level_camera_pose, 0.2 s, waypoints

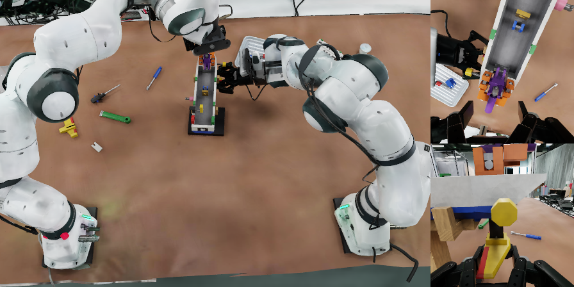R -16 1082 795, -97 22 1, 1 1 100, 48. L -35 918 811, -2 98 21, -95 5 -31, 72. Camera 1221, 0 90 43, 100 0 0
R496771449403522501501501600048 L491729453498598521405505469072

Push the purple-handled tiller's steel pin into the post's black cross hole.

R496771449402522501501501600008 L493730455496598518414506449072
